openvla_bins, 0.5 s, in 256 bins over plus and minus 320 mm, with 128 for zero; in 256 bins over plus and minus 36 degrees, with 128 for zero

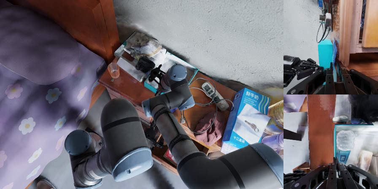R 100 -19 1085, -17 25 95, 57 -77 30, 4. L 106 114 1090, 47 -79 39, -4 43 90, 16. Camera 1072, 0 -37 -93

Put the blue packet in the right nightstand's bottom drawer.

128 128 128 128 128 128 0 128 128 128 128 128 128 47
